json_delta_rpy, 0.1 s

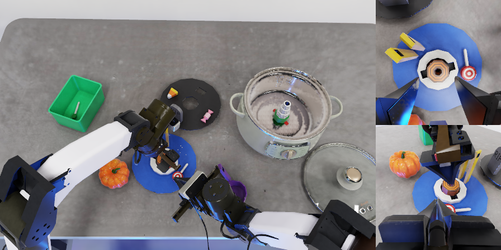R 257 -1 66, 59 65 -48, 75 -67 1, 0. L 331 45 65, 17 -17 -97, -69 -72 1, 53. Camera -39 -15 904, 48 -2 -88, -1 -100 1

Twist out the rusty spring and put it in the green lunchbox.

{"right": {"position": {"x": -0.3, "y": 2.4, "z": -5.6}, "rotation": {"roll": 0.7, "pitch": -0.5, "yaw": -0.2}}, "left": {"position": {"x": 0.7, "y": -0.6, "z": -3.9}}}
